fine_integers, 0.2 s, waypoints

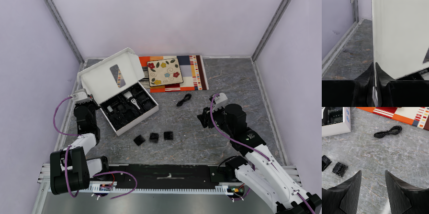R 230 -164 182, 76 52 -40, 50 -85 -15, 40. L 349 385 161, 96 27 0, 27 -96 10, 2. Camera -165 -4 944, 49 4 -87, 1 -100 -3
23048,-16373,18207,-22840,-5038,-14128,3974,34871,38495,16096,-21011,-3916,-21292,185

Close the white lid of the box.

23052,-16372,18220,-22838,-5037,-14132,4006,34799,38490,15768,-21083,-4074,-21171,3170
